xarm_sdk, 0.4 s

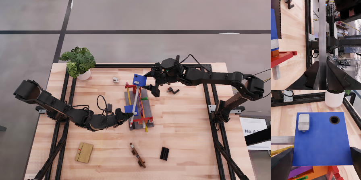R 140 -30 209, 13 85 -51, 99 -16 -2, 64. L -43 41 203, 35 -91 -23, -3 -26 97, 8. Camera -303 8 1029, 43 1 -90, 1 -100 -1
right.set_servo_cartesian([140.3, -29.5, 208.9, -177.9, -59.4, 79.1])
right.set_gripper_position(680)
left.set_servo_cartesian([-42.9, 40.6, 203.1, 103.4, -7.0, 19.5])
left.set_gripper_position(83)

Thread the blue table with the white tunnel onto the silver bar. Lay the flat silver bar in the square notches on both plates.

right.set_servo_cartesian([133.0, -28.3, 209.0, -177.5, -59.3, 78.6])
right.set_gripper_position(244)
left.set_servo_cartesian([-42.8, 40.6, 203.2, 103.3, -7.0, 19.6])
left.set_gripper_position(0)
